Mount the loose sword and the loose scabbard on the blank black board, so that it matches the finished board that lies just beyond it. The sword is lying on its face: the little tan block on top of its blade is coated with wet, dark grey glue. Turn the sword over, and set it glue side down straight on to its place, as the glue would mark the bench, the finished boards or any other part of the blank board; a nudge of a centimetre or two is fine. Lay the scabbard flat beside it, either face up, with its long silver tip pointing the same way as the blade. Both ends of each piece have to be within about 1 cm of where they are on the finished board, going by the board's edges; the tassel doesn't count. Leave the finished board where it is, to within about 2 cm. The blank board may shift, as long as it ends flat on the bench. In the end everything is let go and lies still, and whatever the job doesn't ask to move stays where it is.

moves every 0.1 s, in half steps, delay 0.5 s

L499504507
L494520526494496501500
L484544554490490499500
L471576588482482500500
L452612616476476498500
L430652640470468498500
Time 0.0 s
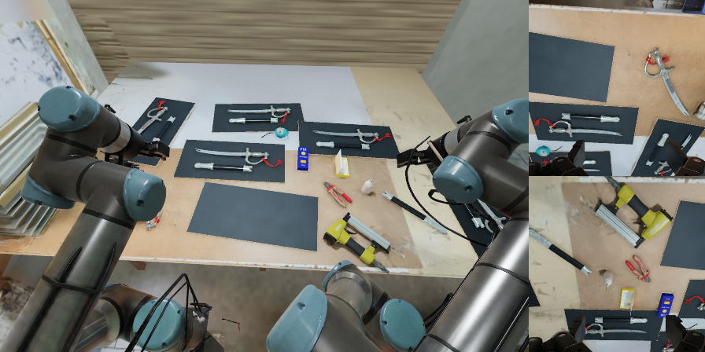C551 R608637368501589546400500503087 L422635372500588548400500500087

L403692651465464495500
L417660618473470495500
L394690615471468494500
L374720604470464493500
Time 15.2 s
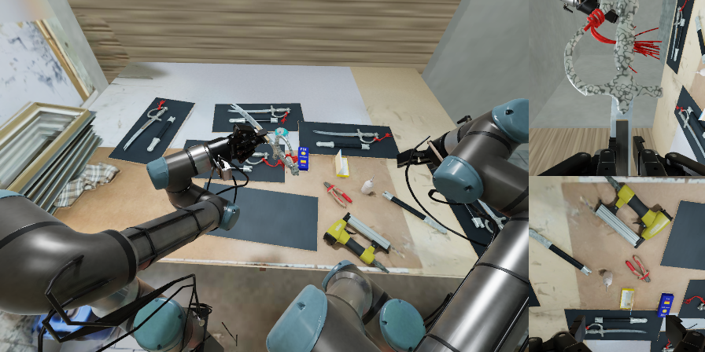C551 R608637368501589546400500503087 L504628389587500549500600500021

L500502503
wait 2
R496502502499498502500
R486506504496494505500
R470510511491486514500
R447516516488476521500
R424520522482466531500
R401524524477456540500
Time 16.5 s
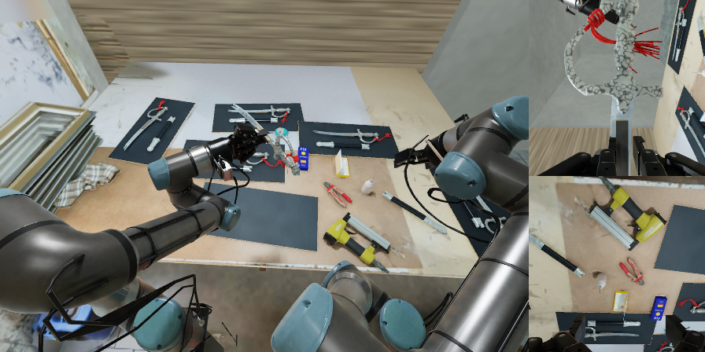C551 R602639370490591541401492495087 L505628389587500549500600500021

R324492514460436573500
R319480513459438578500
R318468512456442581500
R319458513453446581500
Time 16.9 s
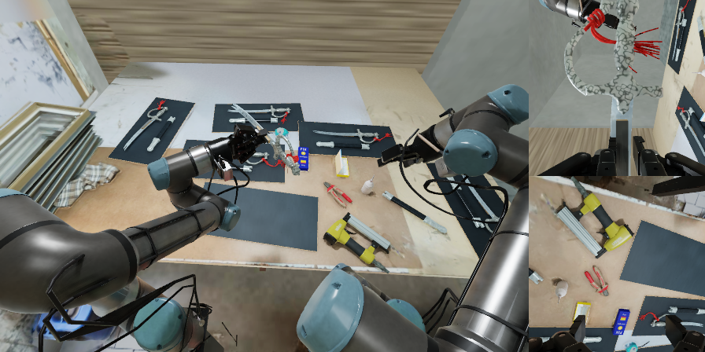C551 R589642373466590526407471477087 L505628389587500549500600500021

R324450517452452580500
R330446522450458575500
R338446529450466573500
R346448535449472567500
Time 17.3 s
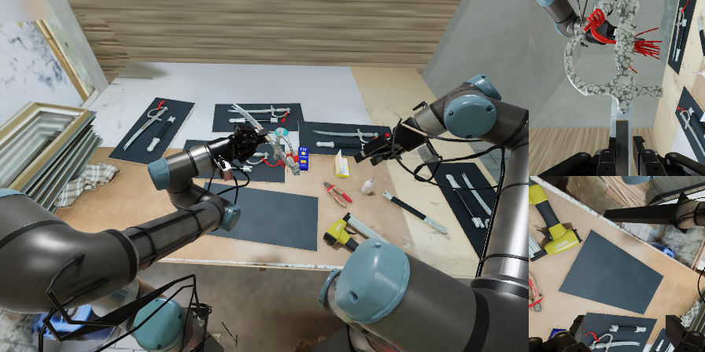C551 R565640374433574494433436462087 L505628389587500549500600500021

R354454540450478560500
R365462543452484551500
R376470545454488542500
R390478544459492536500
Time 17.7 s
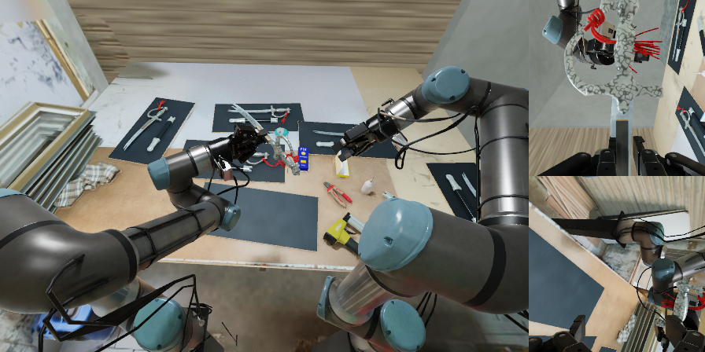C551 R544634377417545468465412468087 L505628389587500549500600500021

R407484540464494527500
R425490534472496521500
R445494525480498515500
R463498516487498510500
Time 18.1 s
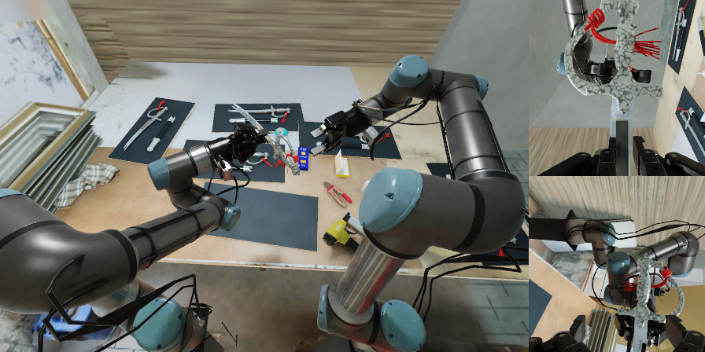C551 R528629381413517454488402485087 L505628389587500549500600500021

R478500510493498505500
R488500505
R495500503
hold
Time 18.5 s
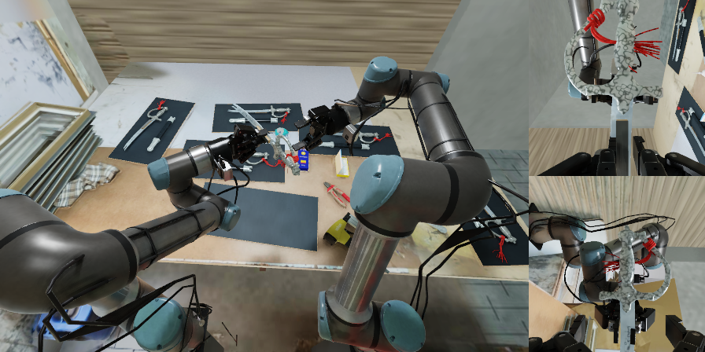C551 R519628385413504451498400497087 L505628389587500549500600500021

hold
R490500497500500500484
R481502492500500500484
R479502490500500500484
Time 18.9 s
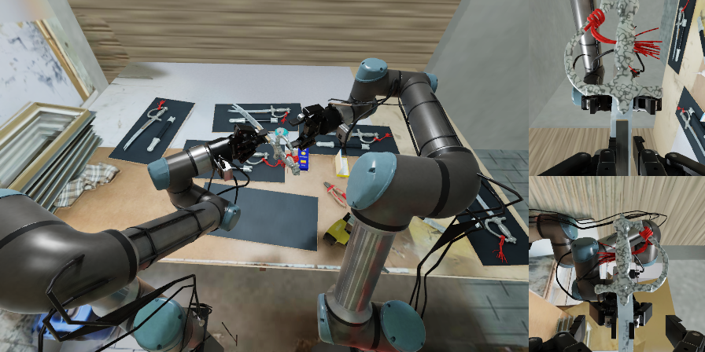C551 R517628386413500451500400499087 L505628389587500549500600500021

R475502487
R473500485500502500479
R473500485500502500484
R479498488500502500484
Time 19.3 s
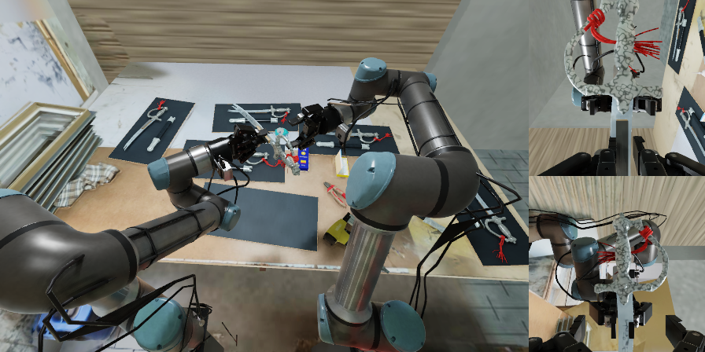C551 R516628386413500451500400499087 L505628389587500549500600500021

R481498489500500500472
R481498489500500500483
R481500489500500500488
R483500489500500500488
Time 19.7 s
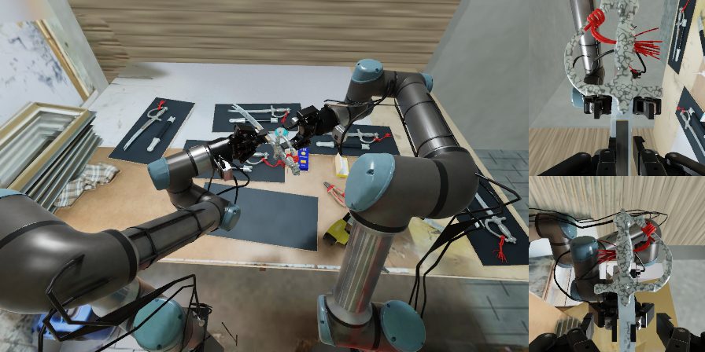C551 R513628385413500451500400500071 L505628389587500549500600500021

R483500489
R485500490
R486498491
R488498493
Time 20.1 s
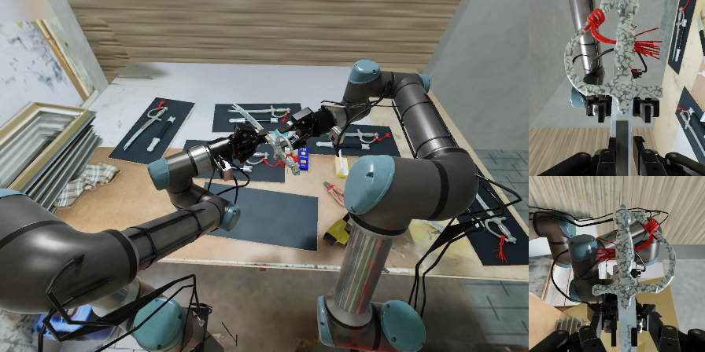C551 R510628384413500451500400500045 L505628389587500549500600500021

R488498493
R491500492
R491500492
R492500494
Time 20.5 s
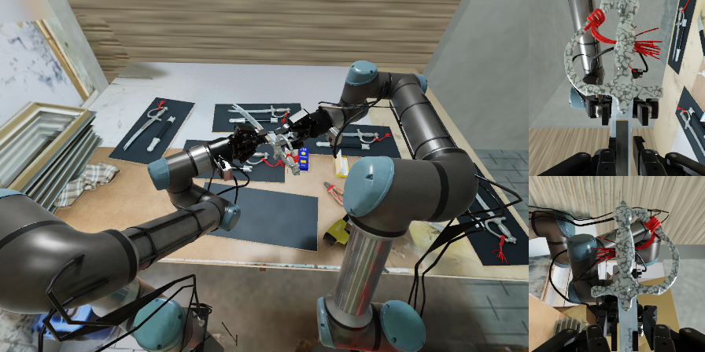C551 R509628383413500451500400500043 L505628389587500549500600500021

R492500494
R492498494
R492498494
R492498494
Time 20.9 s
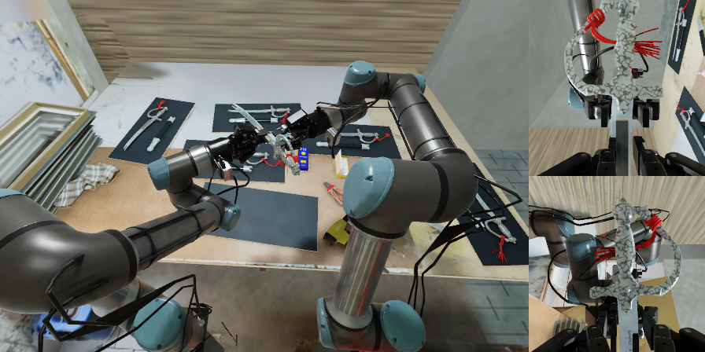C551 R507628382413500451500400500043 L505628389587500549500600500021

R492500494
R492500494
R492500494
R492500494
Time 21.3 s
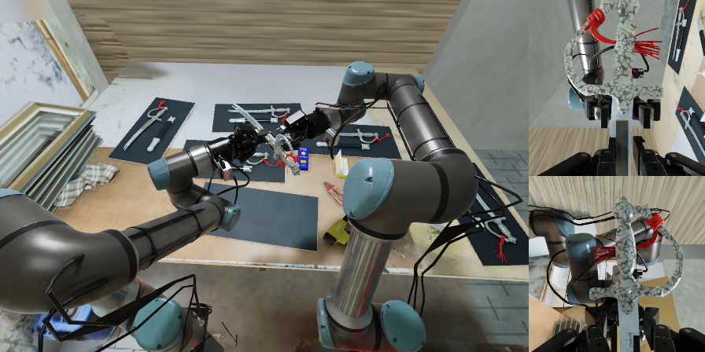C551 R506628382413500451500400500043 L505628389587500549500600500021

R494500495500500500460
R495498496500500500460
R497498497500500500460
hold
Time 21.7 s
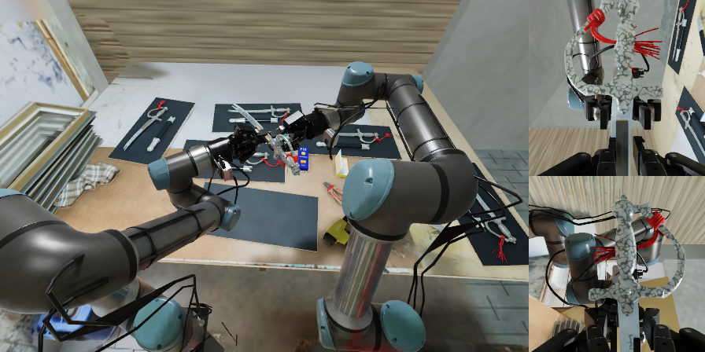C551 R506628381413500451500400500043 L505628389587500549500600500021

R498498499500500500469
R500500500500500500479
R500500500500500500479
R500500500500500500479
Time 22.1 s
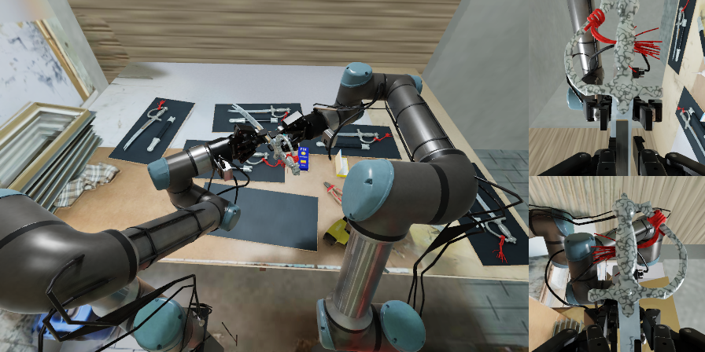C551 R505628381413500451500400500026 L505628389587500549500600500021

hold
hold
hold
hold
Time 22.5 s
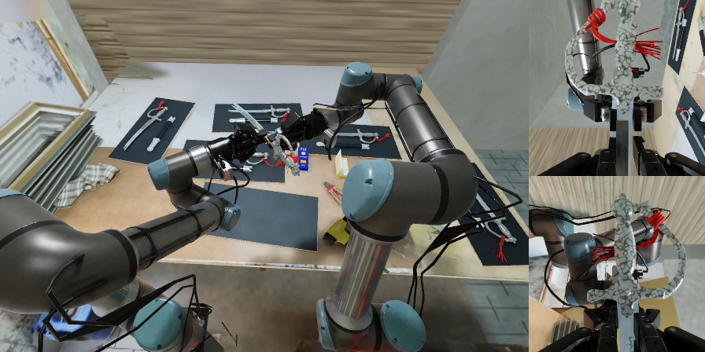C551 R505628381413500451500400500021 L505628389587500549500600500021

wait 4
L500500500500500500528
L500500500500500500528
L500500500500500500528
L500500500500500500528
L499500502500500500520
hold
hold
hold
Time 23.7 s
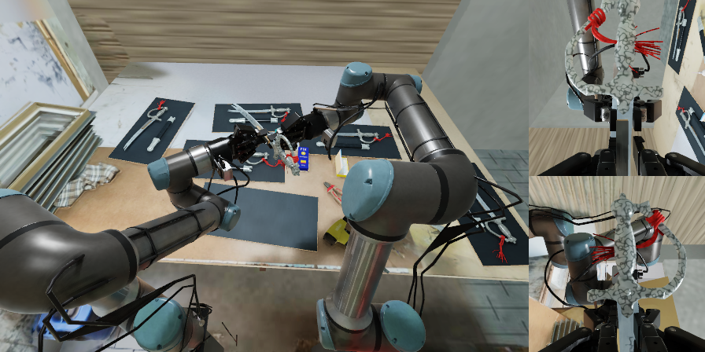C551 R505628381413500451500400500021 L505628389587500549500600500038

hold
hold
hold
hold
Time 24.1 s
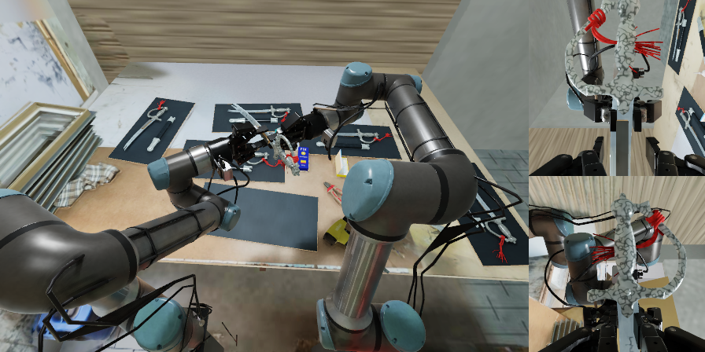C551 R505628381413500451500400500021 L504628389587500549500600500049

hold
L485488490
L467476480
L433454465499500502511
L403436450498500506511
L379424451490500518516
L364416454483500530516
L356412463477500540512
L352412468473500548511
L351412469470500551512
L348410470469502552511
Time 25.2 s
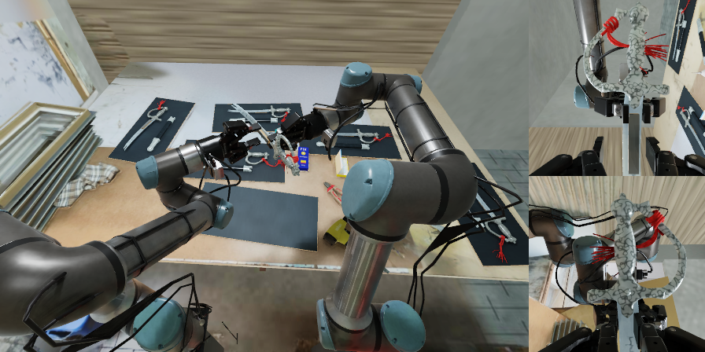C551 R505628381413500451500400500021 L496622385587502549498600499059

L381428474475502542511
L411446475482502531510
L441464480489502519505
L467478483494500510505
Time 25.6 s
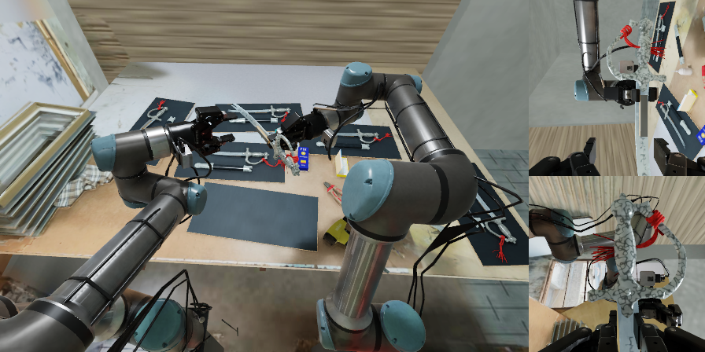C551 R505628381413500451500400500021 L478611382584524548479597488071

L485488490
L494494495
L497496497
hold
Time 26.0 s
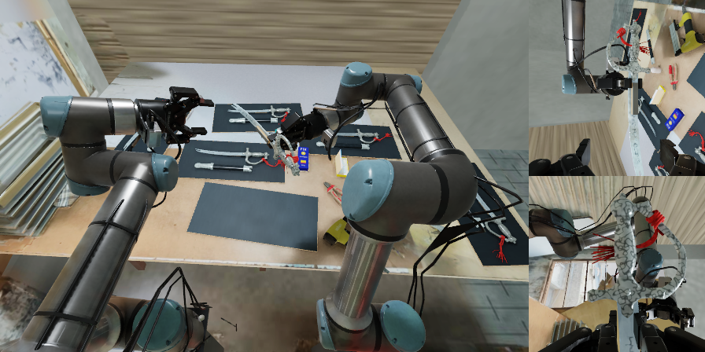C551 R505628381413500451500400500021 L466605380580539545466592481082

hold
hold
hold
R500500500473500485490
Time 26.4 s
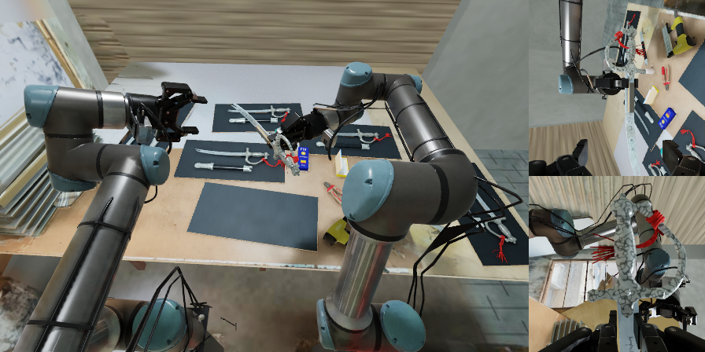C551 R505628381413500451500400500021 L465604379579541545464591480082

R500500500448500469490
R500500500422500456490
R500500500406500447490
R500500500424500457490
R500500500448500469490
R500500500470500483490
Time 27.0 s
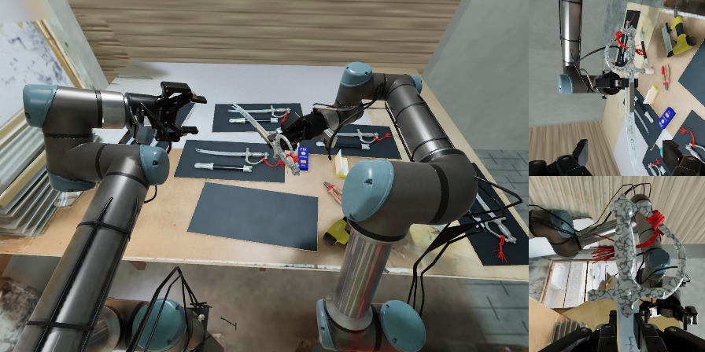C551 R505628381413500451495401509021 L465604379579541545464591480082

R500500500485500490490
R500502497494500495490
R499510494501498498490
R499522486507492498490
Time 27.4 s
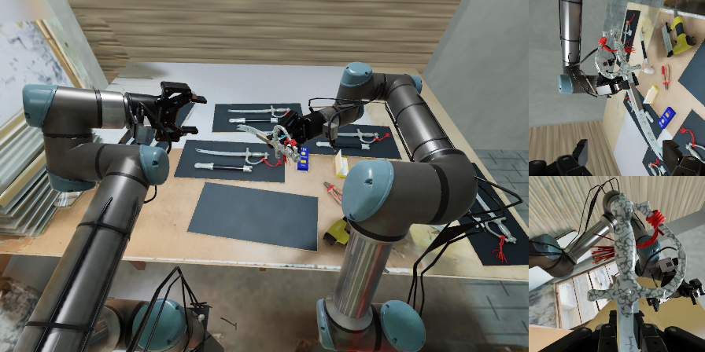C551 R505628381413500451479410538021 L464603379579541545464591480082

R497538479514488499490
R496554471520480498490
R497572463525476498490
R498588459531470497490
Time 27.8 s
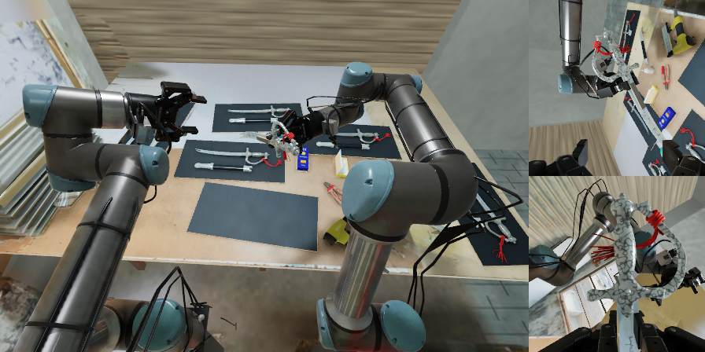C551 R505628381413501451475413543021 L464603379579541545464591480082

R499606455538466495490
R501622452544460495490
R503636453548456493490
R506650455552454491490
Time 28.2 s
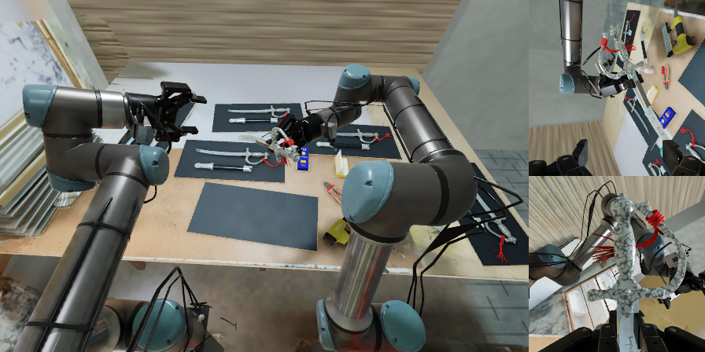C551 R504634378417505445472411535021 L464603379579541545464591480082

R509662461556450489490
R513672469560450488490
R515678479561448486490
R517682489565448484490
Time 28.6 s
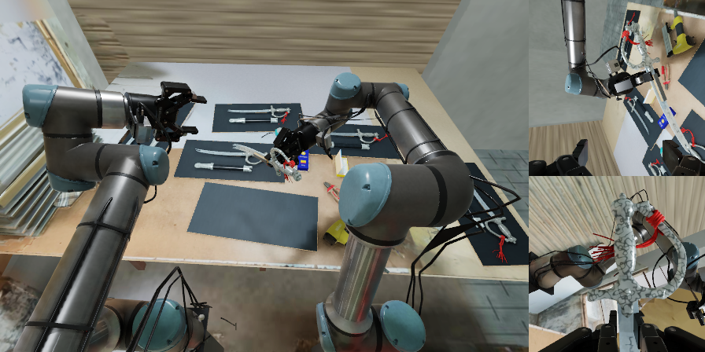C551 R505648372426517435466407514021 L464603379579541545464591480082

R517682501567448483490
R518680513568448481490
R518676525571450481490
R516668537571452481490
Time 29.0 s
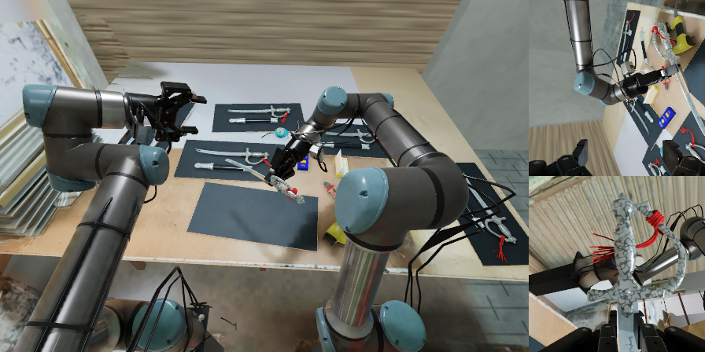C551 R506665368440535428462408488021 L464603379579541545464591480082

R514658548572454479490
R511644559572458479490
R507630566570460478490
R503614571569464480490
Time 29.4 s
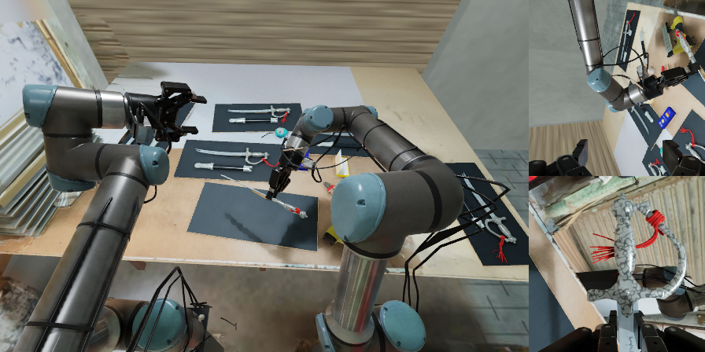C551 R508690369462561431462421451021 L464603379579541545464591480082

R499598572568468481490
R497582573564472483490
R493566570561474483490
R493552567557478485490
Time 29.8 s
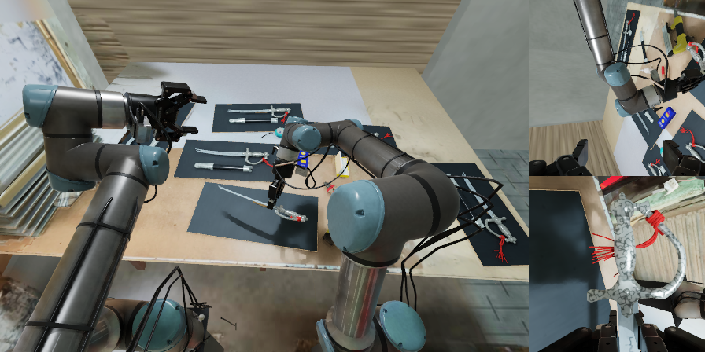C551 R510708375479582447468443424021 L465603379579541545464591480082

R491538563553480487490
R491528555549484489490
R490520549542488491490
R491512539535490493490
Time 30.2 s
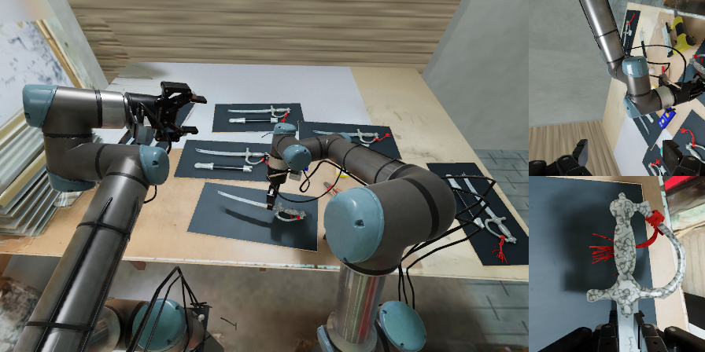C551 R510719384491595470475469408021 L465603379579541545464591480082

R493508530528492495490
R495504522519494495490
R497502513513496497490
R499502507507498498490
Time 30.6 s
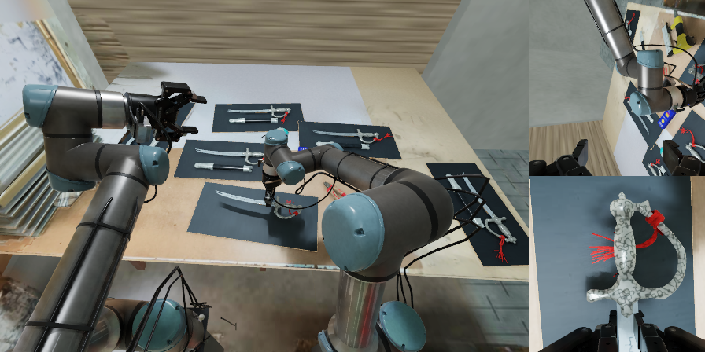C551 R509723390497599488481487403021 L465603379579541545464591480082

R499500504
hold
hold
hold
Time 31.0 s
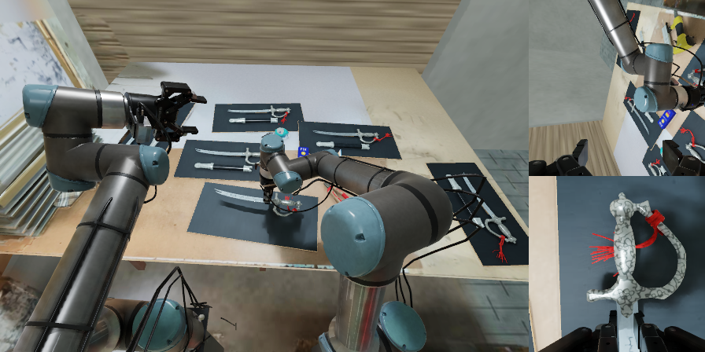C551 R508723394500600498483498401021 L465603379579541545464591480082

R498510499
R497520500
R496528499
R497534497
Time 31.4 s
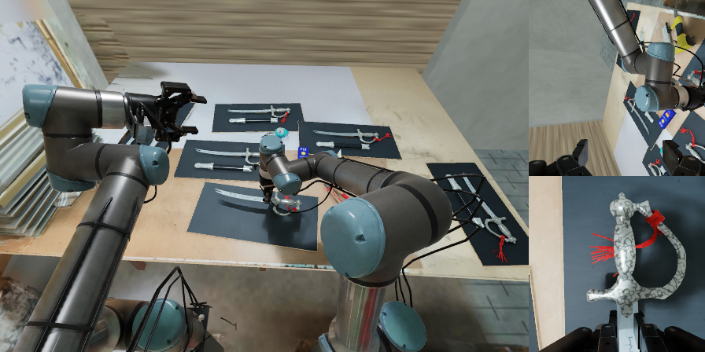C551 R508723395500600500484500401021 L465603379579541545464591480082

R497534497
R497532497
R497528497
R498526499
R500524497
R500522497
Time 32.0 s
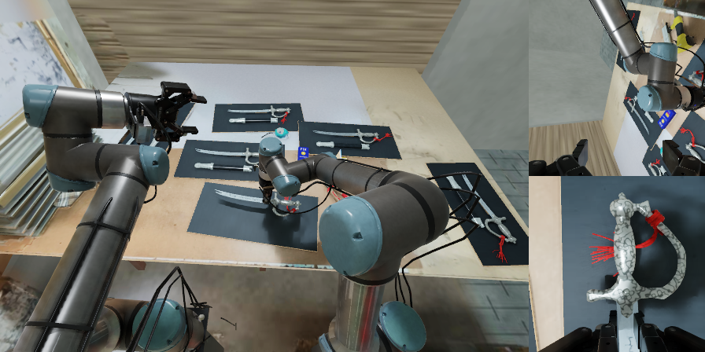C551 R507727395500600500484500401021 L465603379579541545464591480082

R500520497
R500520497
R501518498
R501518498
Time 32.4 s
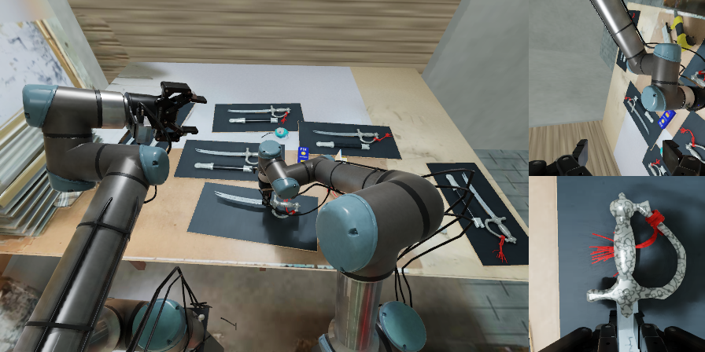C551 R507729395500600500484500401021 L465603379579541545464591480082

R501516498
R501514498
R501514498
R501512498
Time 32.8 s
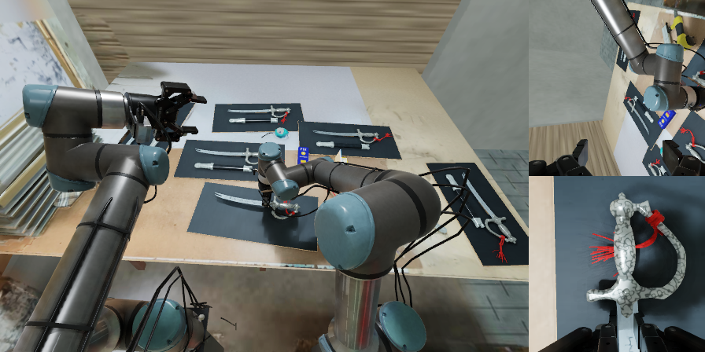C551 R507731395500600500484500401021 L465603379579541545464591480082

R501512498
R501512498
R501512498
R501512498
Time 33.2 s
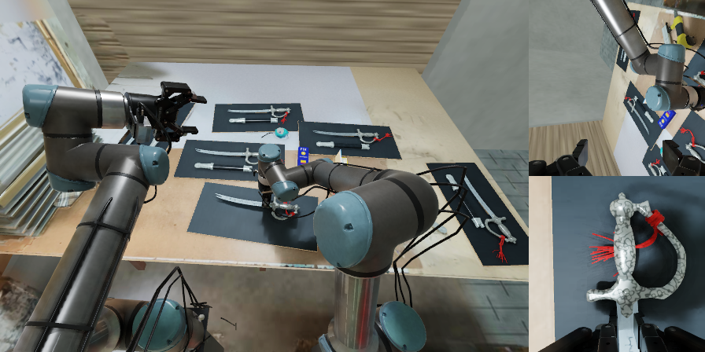C551 R507733395500600500484500401021 L465603379579541545464591480082

R501512498
R501512498
R501512498
R501512498
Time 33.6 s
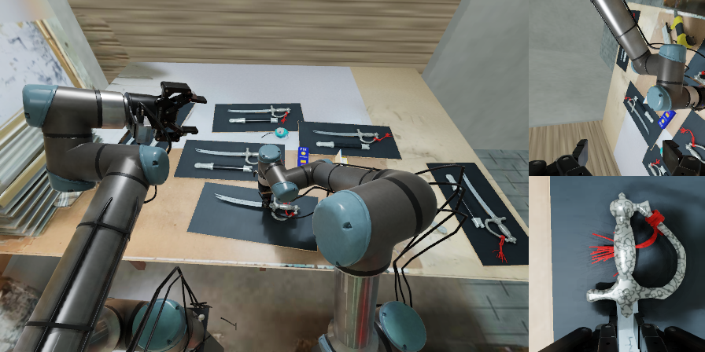C551 R507734395500600500484500401021 L465603379579541545464591480082

R501510498
R501508498
R501506498
R501504498
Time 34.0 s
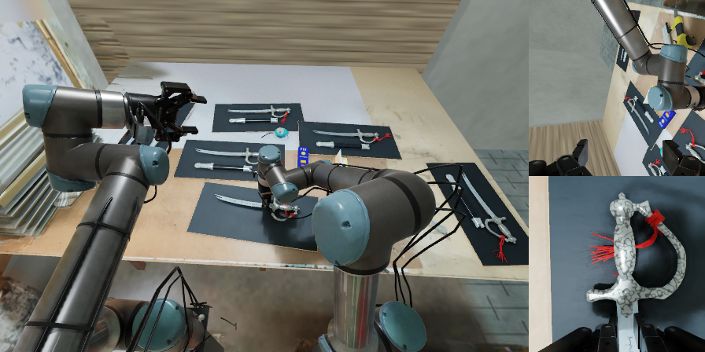C551 R507735395500600500484500401021 L465603379579541545464591480082

R501504498
hold
R501502498500500500525
R500500500500500500525
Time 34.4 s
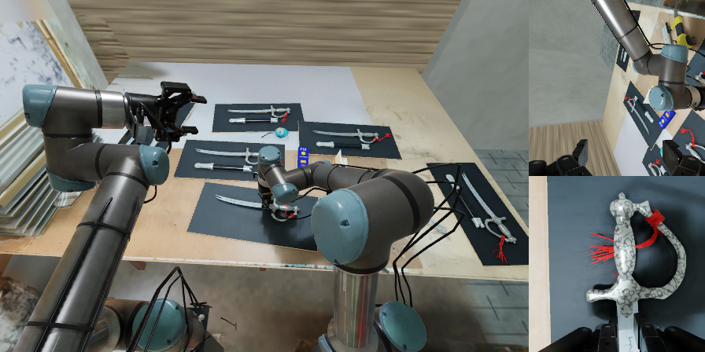C551 R507735395500600500484500401021 L465603379579541545464591480082

R500500500500500500525
R500500500500500500525
R500500500500500500520
hold
